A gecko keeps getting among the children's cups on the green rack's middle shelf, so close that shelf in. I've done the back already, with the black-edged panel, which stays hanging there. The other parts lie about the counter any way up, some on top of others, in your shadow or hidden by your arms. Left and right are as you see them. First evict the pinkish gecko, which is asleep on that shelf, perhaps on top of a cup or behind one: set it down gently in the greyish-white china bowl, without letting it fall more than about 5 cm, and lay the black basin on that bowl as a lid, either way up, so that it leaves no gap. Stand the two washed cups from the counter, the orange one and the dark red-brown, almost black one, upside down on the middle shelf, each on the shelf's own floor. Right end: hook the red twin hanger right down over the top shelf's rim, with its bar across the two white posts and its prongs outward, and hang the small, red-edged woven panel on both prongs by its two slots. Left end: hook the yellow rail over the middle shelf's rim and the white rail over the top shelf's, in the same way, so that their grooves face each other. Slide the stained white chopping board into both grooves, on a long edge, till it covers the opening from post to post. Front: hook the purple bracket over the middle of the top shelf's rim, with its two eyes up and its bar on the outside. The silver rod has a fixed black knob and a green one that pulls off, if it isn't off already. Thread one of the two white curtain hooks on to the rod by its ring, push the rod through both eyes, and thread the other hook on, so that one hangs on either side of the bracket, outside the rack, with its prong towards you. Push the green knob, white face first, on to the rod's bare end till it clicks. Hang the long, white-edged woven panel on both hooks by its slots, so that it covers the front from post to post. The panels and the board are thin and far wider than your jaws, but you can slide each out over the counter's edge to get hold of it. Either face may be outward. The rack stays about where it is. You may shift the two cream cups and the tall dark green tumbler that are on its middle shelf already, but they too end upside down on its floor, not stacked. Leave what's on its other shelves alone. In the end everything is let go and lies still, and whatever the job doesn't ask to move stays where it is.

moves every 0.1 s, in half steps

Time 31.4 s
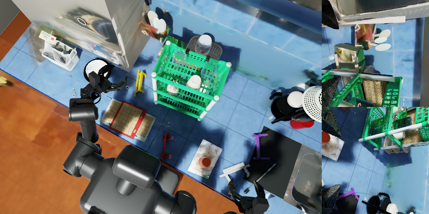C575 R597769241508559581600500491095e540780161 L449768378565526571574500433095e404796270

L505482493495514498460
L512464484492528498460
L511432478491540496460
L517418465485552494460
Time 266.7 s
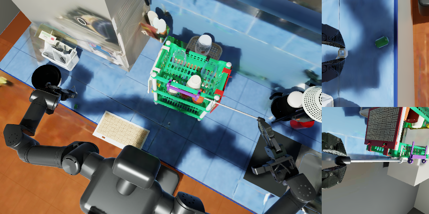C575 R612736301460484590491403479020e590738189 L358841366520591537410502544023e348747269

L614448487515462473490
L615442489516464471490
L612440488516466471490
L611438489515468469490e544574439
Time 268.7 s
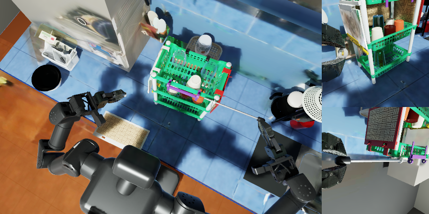C575 R612736301460484590491403479020e590738189 L451772342571558540448581474023e366778255

L584414486459516475490
L584414490454516475490
L586416494452516476490
L586422498449514478490
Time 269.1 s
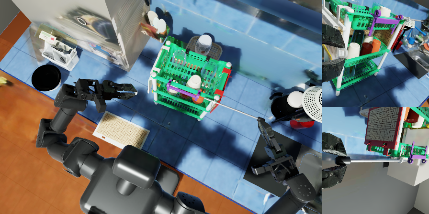C575 R612736301460484590491403479020e590738189 L470753338586551508461575447023e366770282

L588428506448512481490e519440617
L591432511447510483490e534444611
L597438517447506486490
L602440519447506486490
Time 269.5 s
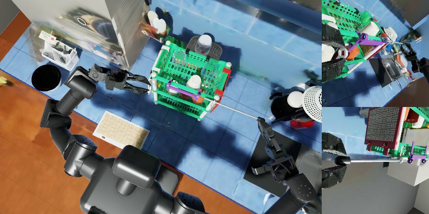C575 R612736301460484590491403479020e590738189 L489741341591538485465553422023e373762303

L582454516460504490490
L562466514473502492490
L532480505486502496490
L511492499
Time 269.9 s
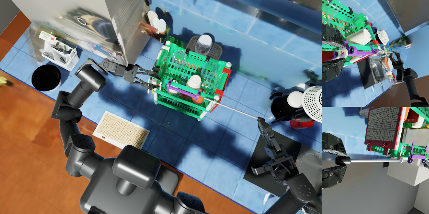C575 R612736301460484590491403479020e590738189 L499736343593531478466540415023e384761311

L501496497
hold
hold
R493500504 L511498499504502500490
R488500507502500499490 L522500502507502501490
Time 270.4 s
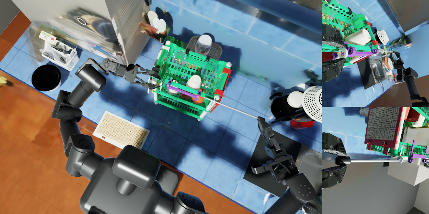C575 R611736302460484590490403478020e590738188 L501736343592531478466542416023e385761312

R485506506 L525500500507502501490
R485506506502498499490 L522498499507502501490
R485506506 L518498499
R485502506 L514498497
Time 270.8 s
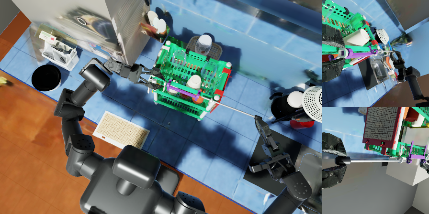C575 R608736304459483590490403477020e590739187 L504736343592533478465545418023e388761314

R486504503 L508498498
R488506502 L504498498
R487506505
R487504505
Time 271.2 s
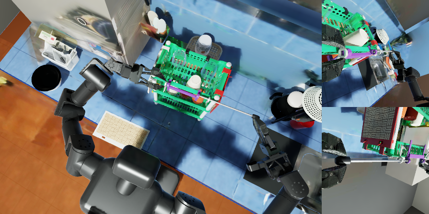C575 R606736304459483590490403477020e589739186 L505736343592533478465545418023e388761314

R488504502
R489504504
R489506504
R487506505
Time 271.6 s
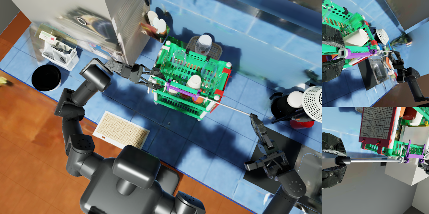C575 R603736306459482590490403477020e589738184 L505736343592533478465545418023e388761314

R492506502
R497506499
hold
hold
hold
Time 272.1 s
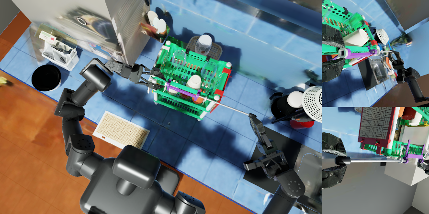C575 R602736306459483590490403477020e589738183 L505736343592533478465545418023e388761314

R482502508
R463502516
R451506515
R450508514
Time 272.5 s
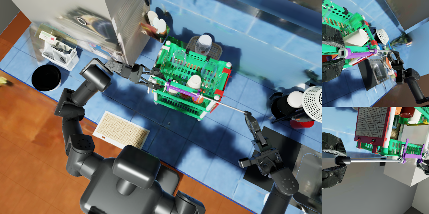C575 R596736309460482590490403476020e588736181 L505736343592533478465545418023e388761314

R451508515
R450508516
R450506516496500502490
R451506515
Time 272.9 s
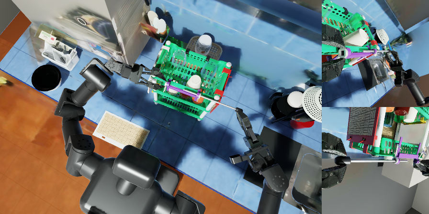C575 R586736313460483590490403478020e588736178 L505736343592533478465545418023e388761314

R450506514
R451504515
R451504515
R451502515
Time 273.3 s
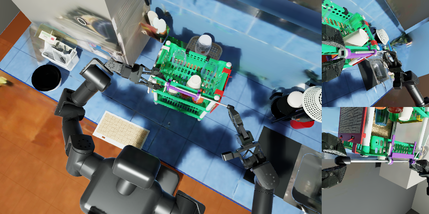C575 R577736316460484590490403478020e587738177 L505736343592533478465545418023e388761314

R463502511
R474504507
R485502506
R487502505
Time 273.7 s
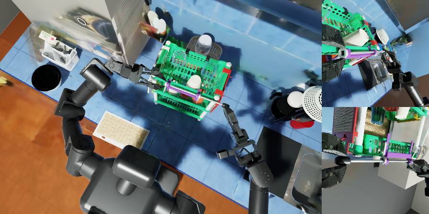C575 R573736318460484590490403478020e586740177 L505736343592533478465545418023e388761314

R487502505
R486502503
R486502503
R487502505
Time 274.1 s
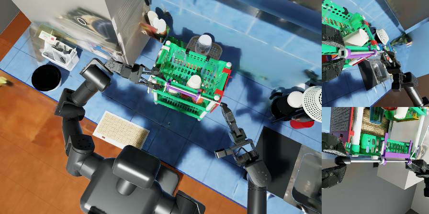C575 R571736318460484590490403478020e586740177 L505736343592533478465545418023e388761314

R487502505
R485502506
R490502503
R496502500
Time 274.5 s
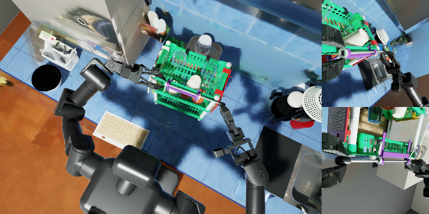C575 R569736319460483590490403478020e586741177 L505736343592533478465545418023e388761314

hold
hold
R492502502
R488502502
R486502503
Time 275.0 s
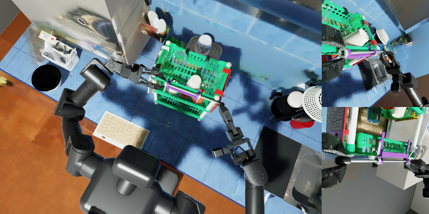C575 R567736320460484590490403478020e586742177 L505736343592533478465545418023e388761314

R485502506500502500490
R481502506
R478502505
R474504510
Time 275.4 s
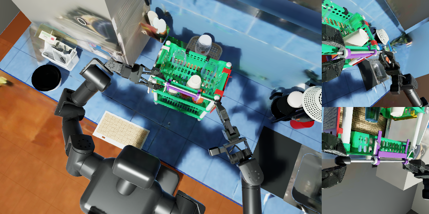C575 R564736321461483591490403478020e585743178 L505736343592533478465545418023e388761314

R467502514
R462502514
R461502512
R461502512
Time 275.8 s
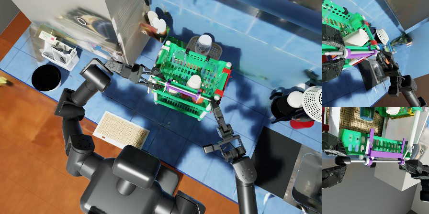C575 R557736324461483591490403478020e585747179 L505736343592533478465545418023e388761314

R462502514
R477502508 L496502502
R490502503 L495502503
R504502498 L491502505
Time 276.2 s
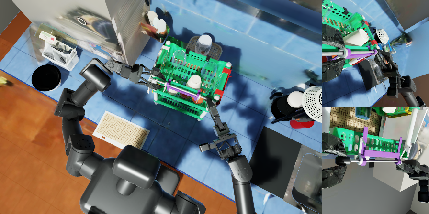C575 R553736325461483591490403478020e584749181 L505736343592533478464545418023e388761314

R509502495 L489502506
R513504495 L489502506
R513504495 L489502506
R510504497 L493502504
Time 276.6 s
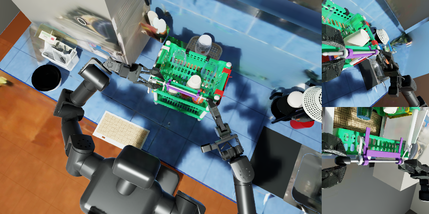C575 R555736324461483590490403478020e585748180 L503736344592533478465545418023e387761314

R504504500 L496502502
hold
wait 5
L501500502499500498516
L501500502499500498516
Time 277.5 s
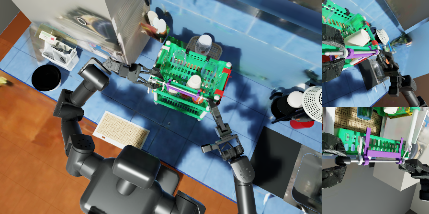C575 R555736324461483590490403478020e585748180 L503736344592532478465545418028e387761313

L500500500500498500514
L500498500500500500507
hold
hold
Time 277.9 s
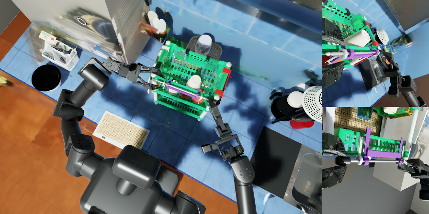C575 R555736324461483590490403478020e585748180 L503736344592532478465545418038e387761313

hold
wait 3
L486496503
L472490507
L453486514
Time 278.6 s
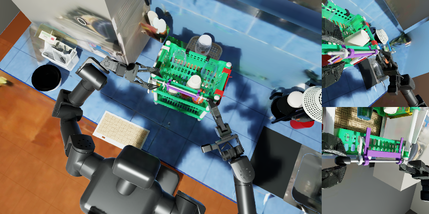C575 R555736324461483590490403478020e585748180 L499734344592532477464545418038e385760313

L445484517
L446486518
L451488515
L472494511
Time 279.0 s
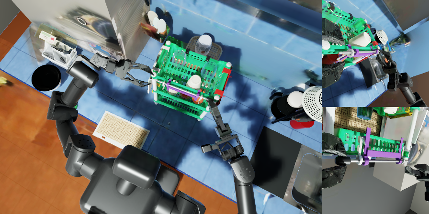C575 R555736324461483590490403478020e585748180 L490731346592532478464545418038e380758311

L489498506
L496502502
L496502502
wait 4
L480520502498496496500
L460536502494494494500
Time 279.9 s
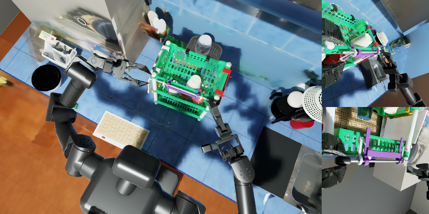C575 R555736324461483590490403478020e585748180 L486733347593530479467545417038e377760307

L436564499489492492500
L419576499488490491500
L412588498484488493500
L413586500484488493500
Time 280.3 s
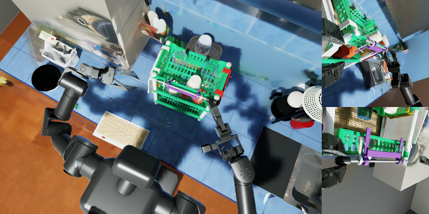C575 R555736324461483590490403478020e585748180 L471747347596523483475540412038e370770290

L413584500484486491500
L412584503484482491500
L410584502484482491500
L409582500484482491500
